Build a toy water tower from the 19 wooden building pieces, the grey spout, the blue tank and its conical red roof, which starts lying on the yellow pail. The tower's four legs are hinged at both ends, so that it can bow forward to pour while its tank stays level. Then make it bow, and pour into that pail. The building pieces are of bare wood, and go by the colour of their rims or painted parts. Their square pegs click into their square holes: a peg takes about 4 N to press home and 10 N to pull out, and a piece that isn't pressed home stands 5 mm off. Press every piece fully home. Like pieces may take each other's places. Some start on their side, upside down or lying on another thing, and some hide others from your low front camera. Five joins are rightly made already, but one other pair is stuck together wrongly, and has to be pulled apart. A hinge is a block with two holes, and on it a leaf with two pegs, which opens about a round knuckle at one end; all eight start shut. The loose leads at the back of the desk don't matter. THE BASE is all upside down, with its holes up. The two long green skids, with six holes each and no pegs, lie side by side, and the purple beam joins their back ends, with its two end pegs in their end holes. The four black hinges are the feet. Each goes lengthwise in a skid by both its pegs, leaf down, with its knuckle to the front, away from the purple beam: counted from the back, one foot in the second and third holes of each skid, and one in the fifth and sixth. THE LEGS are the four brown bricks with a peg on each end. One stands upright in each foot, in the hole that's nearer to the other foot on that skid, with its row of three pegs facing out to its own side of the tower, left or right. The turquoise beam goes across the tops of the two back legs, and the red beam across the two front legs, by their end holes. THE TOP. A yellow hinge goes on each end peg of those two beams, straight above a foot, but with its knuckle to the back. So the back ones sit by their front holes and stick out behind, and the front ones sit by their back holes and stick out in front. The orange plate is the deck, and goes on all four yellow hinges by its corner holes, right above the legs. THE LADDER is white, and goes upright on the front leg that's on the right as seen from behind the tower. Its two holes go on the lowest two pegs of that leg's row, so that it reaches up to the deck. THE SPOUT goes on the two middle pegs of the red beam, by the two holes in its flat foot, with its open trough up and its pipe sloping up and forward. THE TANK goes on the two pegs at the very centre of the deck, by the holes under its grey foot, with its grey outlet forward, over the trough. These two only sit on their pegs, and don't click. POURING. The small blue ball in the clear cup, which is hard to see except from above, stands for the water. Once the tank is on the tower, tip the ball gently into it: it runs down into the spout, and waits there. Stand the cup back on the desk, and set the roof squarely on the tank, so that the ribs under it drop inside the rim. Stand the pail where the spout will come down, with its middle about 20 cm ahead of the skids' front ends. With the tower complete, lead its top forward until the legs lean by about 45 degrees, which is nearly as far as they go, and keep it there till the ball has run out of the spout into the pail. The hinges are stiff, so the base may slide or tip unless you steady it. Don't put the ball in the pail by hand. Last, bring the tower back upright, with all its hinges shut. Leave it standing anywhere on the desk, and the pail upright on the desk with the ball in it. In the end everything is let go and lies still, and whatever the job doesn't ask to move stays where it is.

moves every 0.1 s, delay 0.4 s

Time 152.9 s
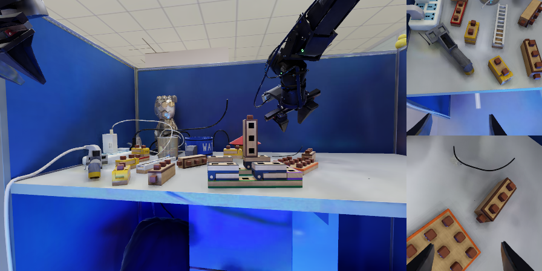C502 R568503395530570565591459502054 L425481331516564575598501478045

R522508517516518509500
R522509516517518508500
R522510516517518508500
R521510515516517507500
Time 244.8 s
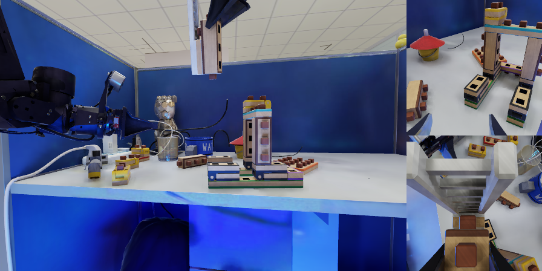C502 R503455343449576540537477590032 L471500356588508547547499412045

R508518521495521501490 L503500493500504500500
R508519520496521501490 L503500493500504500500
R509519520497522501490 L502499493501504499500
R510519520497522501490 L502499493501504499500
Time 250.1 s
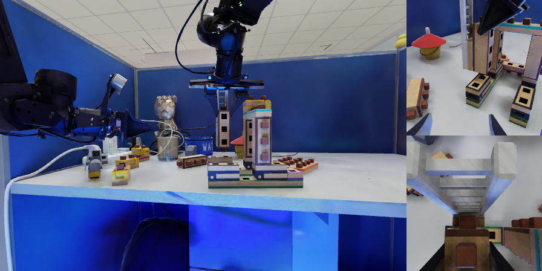C502 R512494371498581558600501502032 L471501357588508548548500412045

R502503501501501500490 L502500493500504500500
R504505502502502499490 L503500493500504500500
R504503501 L503499493501504499500
R502500501 L502499493501504499500
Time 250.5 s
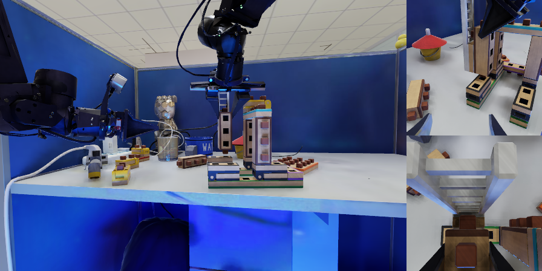C502 R513496371498582558600501502032 L471501357588508548548500412045

R501498501 L502499493501504500500
L503501493500504500500
R501499501 L503501493500504500500
R501498501 L502500493500504500500
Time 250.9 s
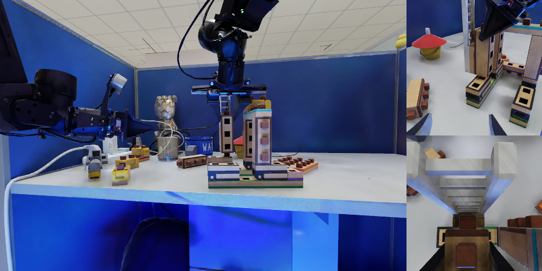C502 R514497371500581558600500500032 L471500357588507548548500412045

R501498501 L502500493500504500500
R502498501 L502500493500504500500
R502499501 L503500493501504500500
R501499500 L503499493501504500500
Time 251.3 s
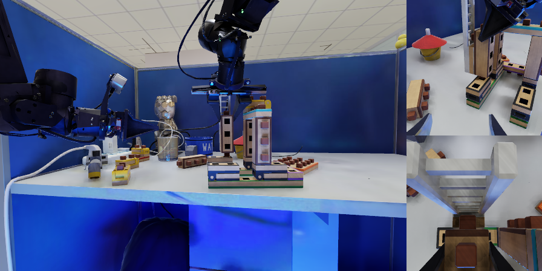C502 R514497371500581558600500500032 L471501357588508548548500412045

L502499493501504499500
R501498501 L503499493501504499500
R502498501 L503499493501504500500
R501498501 L502501493500504500500
R501498501 L502501493499504500500
R501498501 L503500493500504500500
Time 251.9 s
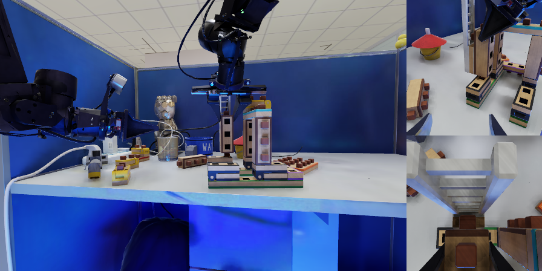C502 R514497371500581558600500500032 L471500357588507548548500412045

R501498500 L503500493500504500500
R501498500 L502499493501504500500
R501498501 L502499493501504500500
R502498501 L503499493501504499500
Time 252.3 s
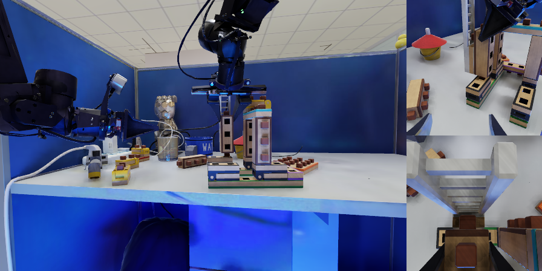C502 R514497371500581558600500500031 L471501357588508548548499412045

R502498501 L503499493501504499500
R501498501 L502499493501504500500
R501498500 L502501493500504500500
R501498501 L503501493499504500500
R501498501 L503500493500504500500
R501498501 L502500493500504500500
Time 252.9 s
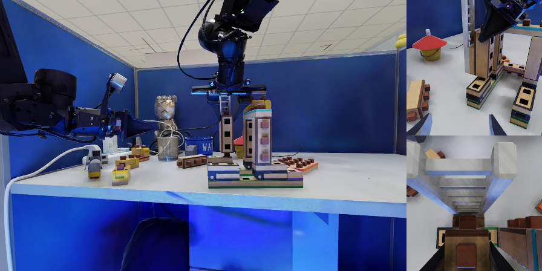C502 R514497371500581558600500500031 L471501357588507548548500412045

R501498501 L502499493501504499500
R501498501 L502499493501504499500
R501498500 L503499493501504500500
L503501493500504500500
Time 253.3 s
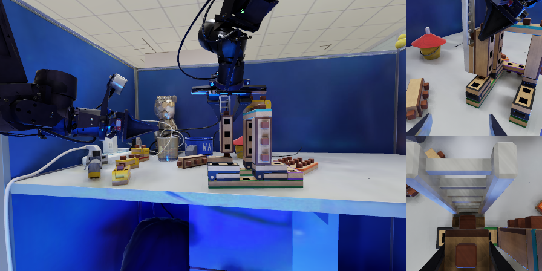C502 R514497371500581558600500500031 L471501357588508548548499412045

L502501493500504500500
R501498501 L502500493500504500500
R501498501 L503500493500504500500
L503500493500504500500
